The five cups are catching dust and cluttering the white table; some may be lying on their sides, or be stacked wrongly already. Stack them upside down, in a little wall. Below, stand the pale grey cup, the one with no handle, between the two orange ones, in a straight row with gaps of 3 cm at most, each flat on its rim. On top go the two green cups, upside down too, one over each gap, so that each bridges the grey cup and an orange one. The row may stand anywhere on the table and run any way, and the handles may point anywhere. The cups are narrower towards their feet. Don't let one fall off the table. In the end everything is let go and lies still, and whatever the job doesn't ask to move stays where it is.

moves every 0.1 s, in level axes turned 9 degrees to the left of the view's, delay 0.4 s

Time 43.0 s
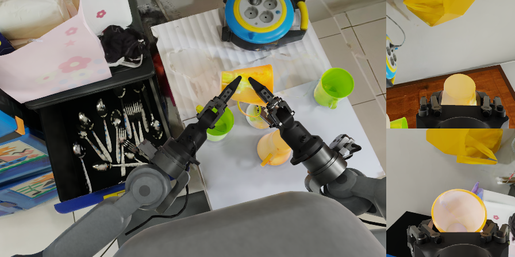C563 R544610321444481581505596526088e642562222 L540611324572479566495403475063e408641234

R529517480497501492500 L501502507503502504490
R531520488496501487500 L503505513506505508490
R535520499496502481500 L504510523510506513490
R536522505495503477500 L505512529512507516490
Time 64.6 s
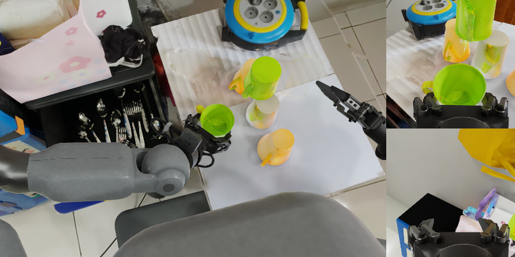C563 R577600311429471565510587549088e636559195 L532667320549569552572502430081e409591290

L500492500
L500484500500500499490
L500475500498498494490
L498472500495497491490
Re498508492 L498471499493496485490
Re497510491 L498472500491494481490e468511474
R502498501 L495476498489493481490e468516470
L497475498489493480490
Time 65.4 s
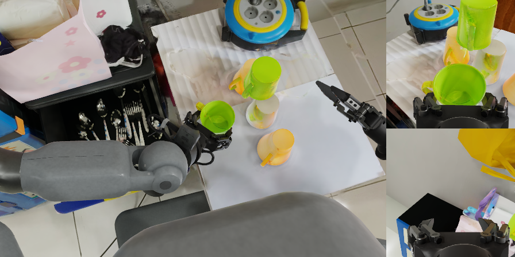C563 R577600311429471565510587549088e636559195 L532660320553568551573494432081e405590287

L497475498490494479490
L496476498490494480490
R488505499e498511494 L496477499489493480490
R477510497e499513495 L497475499489493480490
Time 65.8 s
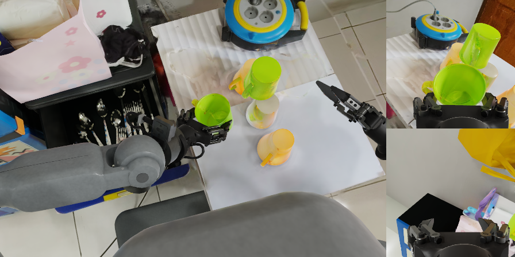C563 R577600311429471565510587549088e636561193 L531648320566558547573465441081e394593278

R463512494 L496477499489494480490
R454516493 L496476498490494480490e488516473
R446519491 L495477499490493480490e490517473
R444520491 L496476498489493480490
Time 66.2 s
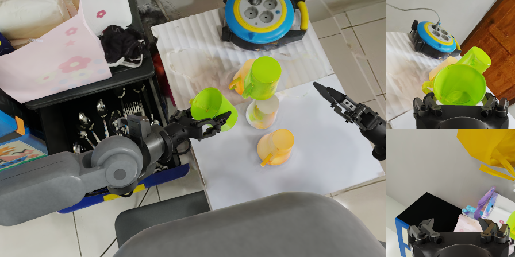C563 R573602311429472565511587549088e636563194 L530639320577544546563436456081e386596268

R447518492 L496476499489494480490
R450516492499497501500e509515534 L496475498489494480490
R463511493e506512527 L496477499489493480490
R475506496 L497476498490494480490e500518480
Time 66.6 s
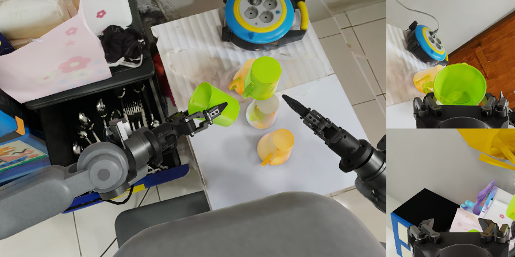C563 R555610308431472566512586549088e638567200 L528628320583528548545415472081e381601258

R487503499 L497478498490494482490e501518481
R494500499 L496479499490494483490
L498484497493496487490
L498491498496498492490
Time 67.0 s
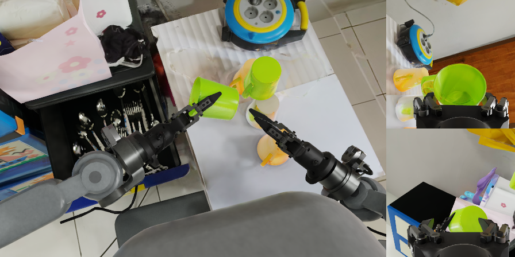C563 R541615306430472565511587549088e641571210 L527618319585511552519403489081e380606252

L500496498498499496490
hold
hold
hold
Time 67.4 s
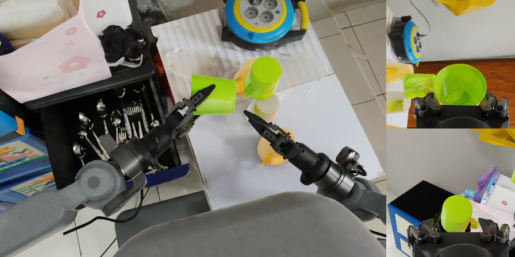C563 R540615306429472565510587549088e641572212 L526612319582501557502400500081e380610247

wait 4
R496498505
R491496509
R485493514
R481492517
R479491517
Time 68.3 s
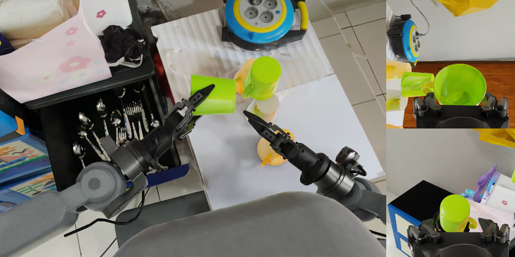C563 R540615306429472565510587549088e642572214 L526611319582500557500400500081e381611246

R478491515
R480493512
R482495510
R487497505500497499500e497489532
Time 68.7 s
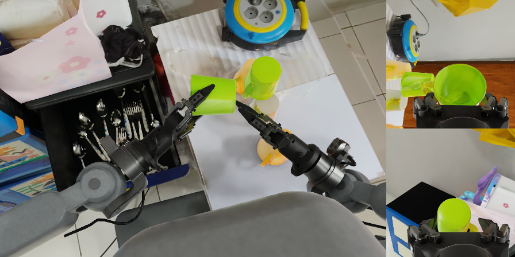C563 R534612313430472566510587549088e642572223 L526611319582500557500400500081e381611246

R488499501500496499500e497492520
R497501501500499500493
R498502499500500499493
R500502500500500499486
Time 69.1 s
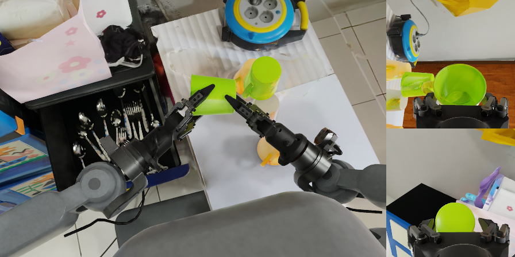C563 R528609318429471564510586549088e642569238 L526611319582500557500400500081e381611246

R501501500500500500486e500498502
R501501500499500500486
R500501500500500500486
R501501500500500500493e499497506
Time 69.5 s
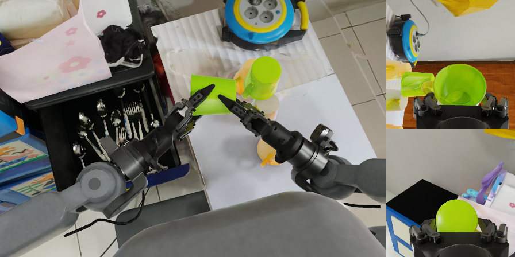C563 R527609318428472564510586549080e642568241 L526611319582500557500400500081e381611246

R499502500500500500493
R500501501500500499493
Re501503492
hold
